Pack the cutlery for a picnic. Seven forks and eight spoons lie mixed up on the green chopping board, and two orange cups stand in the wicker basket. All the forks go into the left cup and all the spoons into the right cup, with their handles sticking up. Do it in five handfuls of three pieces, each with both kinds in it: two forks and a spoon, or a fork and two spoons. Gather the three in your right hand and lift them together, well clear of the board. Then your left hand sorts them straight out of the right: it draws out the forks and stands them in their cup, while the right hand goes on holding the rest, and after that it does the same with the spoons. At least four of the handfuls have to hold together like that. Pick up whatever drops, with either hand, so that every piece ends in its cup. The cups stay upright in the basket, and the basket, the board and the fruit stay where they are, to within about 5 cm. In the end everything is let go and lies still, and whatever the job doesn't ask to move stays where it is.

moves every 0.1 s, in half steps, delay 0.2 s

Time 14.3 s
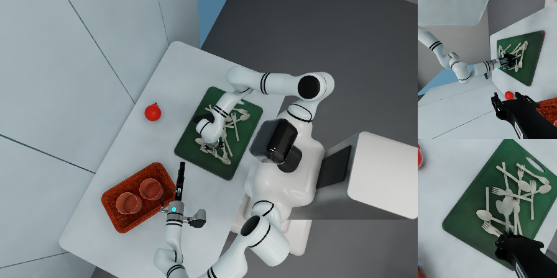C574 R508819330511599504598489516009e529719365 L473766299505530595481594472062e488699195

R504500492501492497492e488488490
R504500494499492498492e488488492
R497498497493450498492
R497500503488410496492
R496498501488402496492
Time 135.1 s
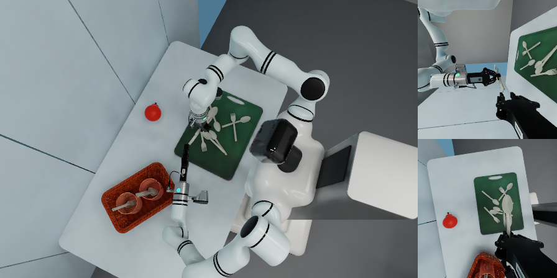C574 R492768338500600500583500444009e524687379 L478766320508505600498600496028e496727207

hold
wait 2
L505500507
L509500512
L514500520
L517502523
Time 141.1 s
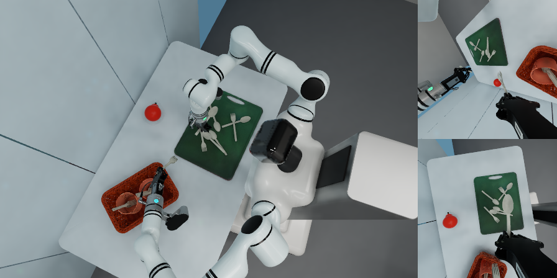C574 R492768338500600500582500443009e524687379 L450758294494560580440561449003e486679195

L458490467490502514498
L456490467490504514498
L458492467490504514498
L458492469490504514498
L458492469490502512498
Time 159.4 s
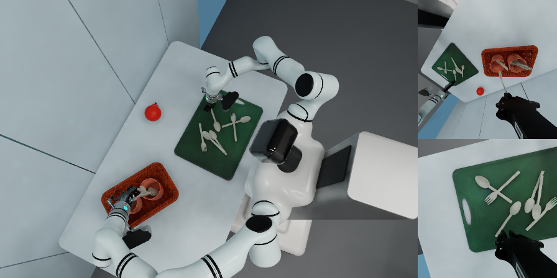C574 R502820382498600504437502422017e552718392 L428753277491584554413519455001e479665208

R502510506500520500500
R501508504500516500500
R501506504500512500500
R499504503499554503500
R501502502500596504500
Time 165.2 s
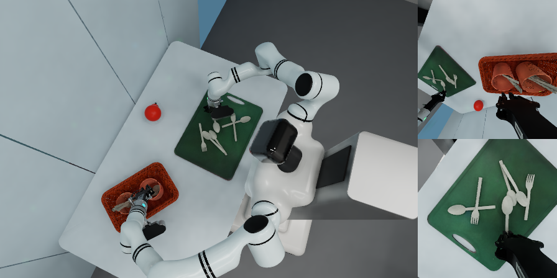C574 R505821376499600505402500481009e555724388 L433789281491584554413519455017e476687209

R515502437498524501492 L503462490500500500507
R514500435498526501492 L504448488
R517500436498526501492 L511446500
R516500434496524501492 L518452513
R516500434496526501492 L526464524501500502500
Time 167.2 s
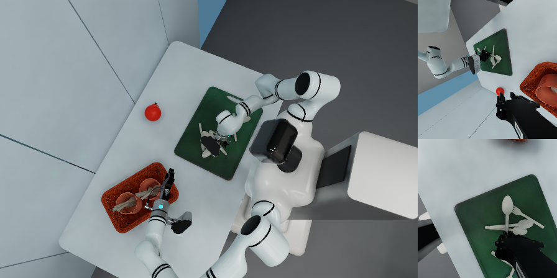C574 R513821338498600502453497588009e559741366 L463768295507550587456579458028e488695194

R504500499498562501492 L528496511513492482500
R504500492498552501492 L521494509512494487500
R502500495498552501492e497500499 L518494508510494488500
R502500495498544501492e493496509 L517498504508494488500
R498500505500534500492 L513496506507496491500
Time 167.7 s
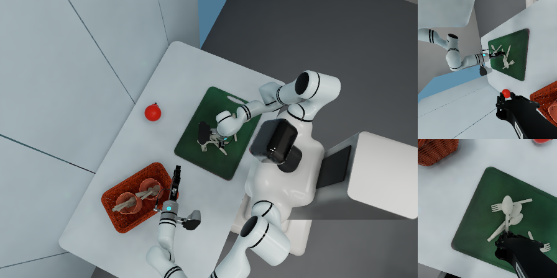C574 R514821337498600502515499599009e561743360 L469767298506537593472590466028e493702191

R497500503500532500492 L513496506505496492500
R502500499498520501492 L506498504503498497500
R503500497498542501492e497496510 L508498504505498496500
R500498500498576501492e497500499 L510498503506496493500
R495498504501562502492 L510500503504496494500
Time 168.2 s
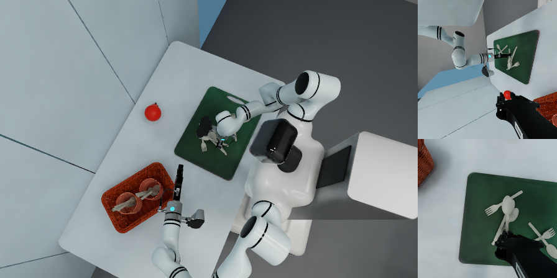C574 R514822337498600502549500587009e561744360 L472766299505532595478593470028e495705190

R502500499500528500492 L505498502
R504500494e499498503
hold
hold
hold
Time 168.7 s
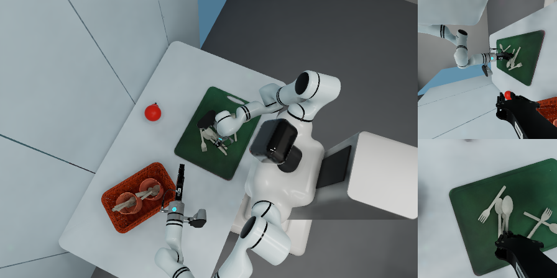C574 R514821338498600502571500571009e561744359 L473766299505530595481594471028e497707190

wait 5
R496504495497500499492
R493508492494500496492
R490514491493500492492e468484516
R489516489493498492492e462480523
R489510500
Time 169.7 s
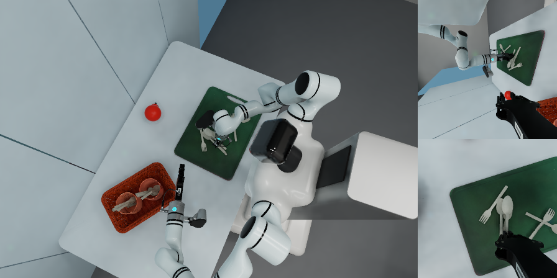C574 R513823336501600498571501571009e559743360 L473766299505530595481594471028e497707190

R494510502499500498492
R499514498e482488513
R499512498499500496492e479484519
R496506508
R498506507
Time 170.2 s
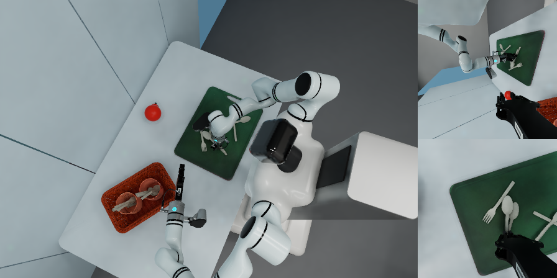C574 R511826335504600495570501571009e554740364 L473766299505530595481594471028e497707190

R501504502500500500514
R503502501500500500509e495494508
R503502501500500500505e495494508
hold
hold
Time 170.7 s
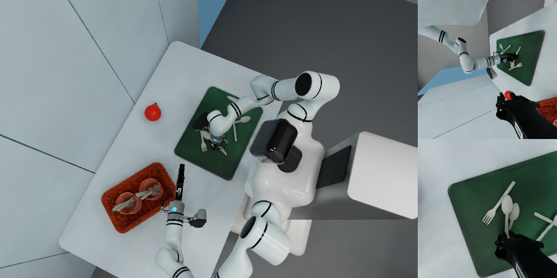C574 R511827335504600496570500571017e552738365 L473766299505530595481594471028e497707190

hold
R502504499503500503500
R500506500507500506500
R499506498507500508500
R499506498507500508500e499496509
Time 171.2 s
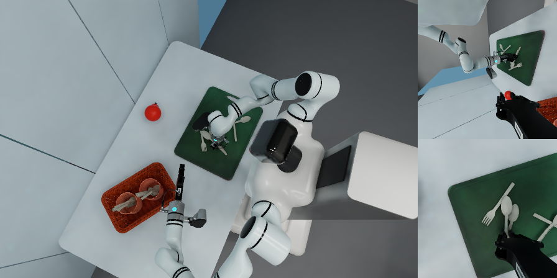C574 R511827336502600499570500571017e552738366 L473766299505530595481594471028e497707190

R501504497504500505483e493494511
R497500503501498502483
R498500501501500502492
R498500501501500502492
R500500500500500500492
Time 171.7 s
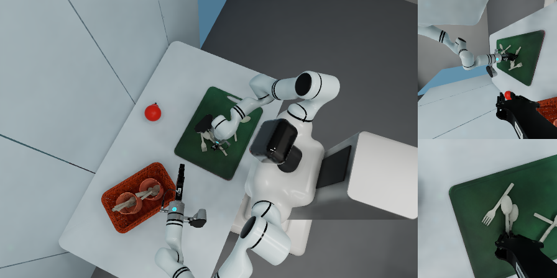C574 R511828336498600502570500571009e553738366 L473766299505530595481594471028e497707190

hold
hold
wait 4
R500492500
R500484500
R504472505500502500492
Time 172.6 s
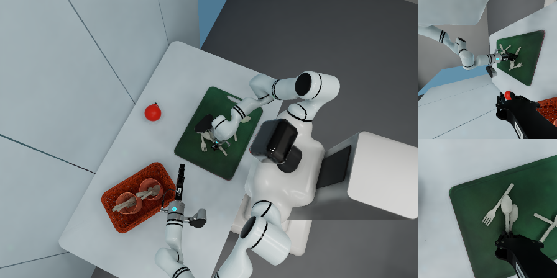C574 R511828336498600502570500571009e553738367 L473766299505530595481594471028e497707190

R510466509500506500492e497486527
R521476522497512499492e511488536
R529486536497516499492
R538496544499522498492
R541500542499522498492
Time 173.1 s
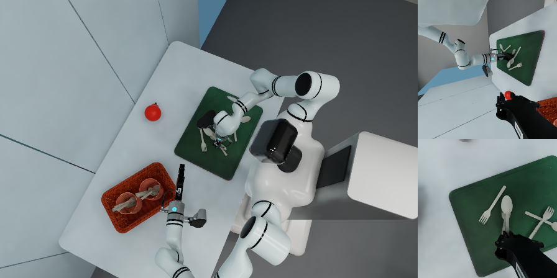C574 R515822340498600501576500565009e555736372 L473766299505530595481594471028e497707190

R542500544497524499492
R542500544497524497492
R542500544499524496492
R541500540499524498492
R526500524497514499492
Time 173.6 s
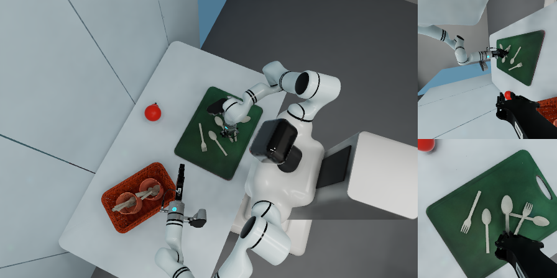C574 R525821350500600500588500548009e567736379 L473766299505530595481594471028e497707190

R523500521497514499492
R521500522498516501492
R522500519499512498492
R516500515499516498492
R514500514497520499492
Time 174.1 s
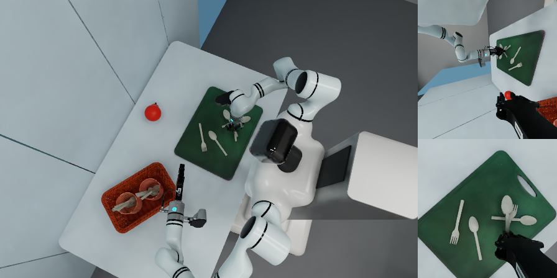C574 R531822357501600498593499536009e575735382 L473766299505530595481594471028e497707190

R512500510497512499492
R509500507497514499492
R509498507497518499492e520506490
R509500507500514500492e518506491
R511500502497512499492
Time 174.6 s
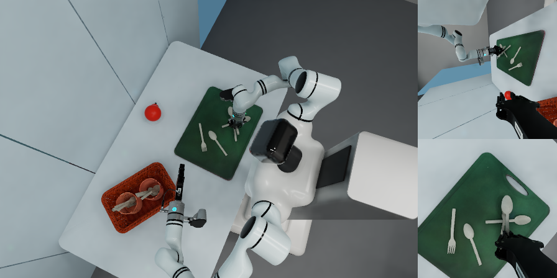C574 R534821360502600497598499521009e579735382 L473766299505530595481594471028e497707190

R510500503497516499492
R507500506500512500492
R506500504500506500492
R503498503498508501492
hold
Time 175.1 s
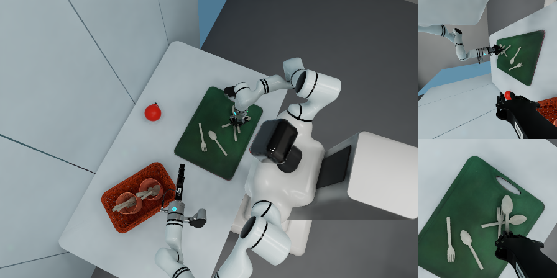C574 R536822361502600496599498512009e583735381 L473766299505530595481594471028e497707190

hold
hold
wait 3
R494504500504500499492
R489506500506500500492
R482512496509498501492
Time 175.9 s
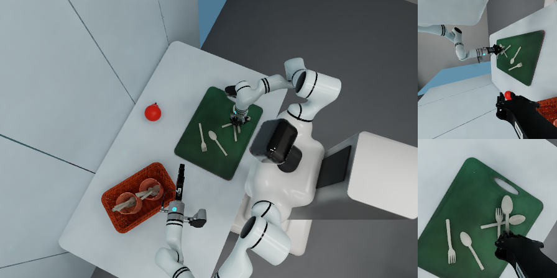C574 R536822362502600496600498508009e583736381 L473766299505530595481594471028e497707190

R482514496511498500492
R485510495506498500492
R492512495504500500492
R495514498
R496510495
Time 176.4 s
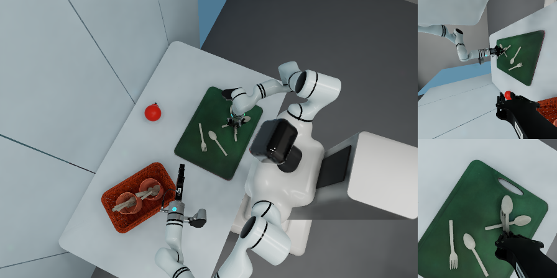C574 R532825361501600503600498508009e579738378 L473766299505530595481594471028e497707190

R499508498
R500508500
R502506499502498499514
R502502499502498499508
R502500499499500498505
